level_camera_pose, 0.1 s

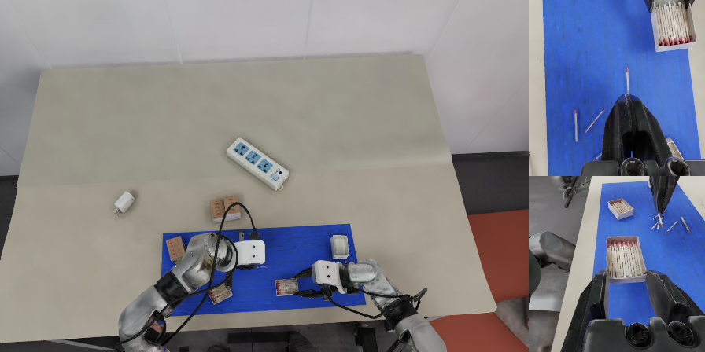R 85 969 192, -88 47 -6, -6 1 100, 32. L -18 958 235, 55 84 1, -1 2 -100, 0. Camera 1020, 1 90 44, 100 -1 0
R521742298412547494494501600032 L496739309555584501499502400000

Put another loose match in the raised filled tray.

R521742298412547494494502600031 L501737308555584505502504400000
